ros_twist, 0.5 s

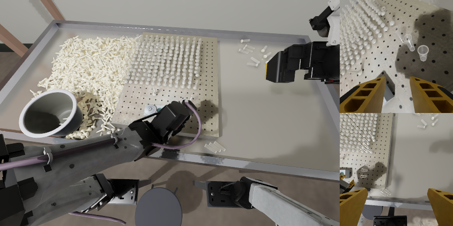R 275 -279 367, 50 -1 -86, -2 -100 0, 94. L 285 -11 122, 70 -27 -66, -63 -68 -38, 35. Camera 54 2 608, 43 2 -90, 2 -100 -1

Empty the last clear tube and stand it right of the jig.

right_twist: {linear: {x: 0.000, y: 0.000, z: 0.000}, angular: {x: 0.00, y: 0.00, z: 0.00}}
right_gripper: {position: 0.094}
left_twist: {linear: {x: 0.046, y: 0.039, z: 0.008}, angular: {x: 0.62, y: 0.16, z: -0.26}}
left_gripper: {position: 0.036}
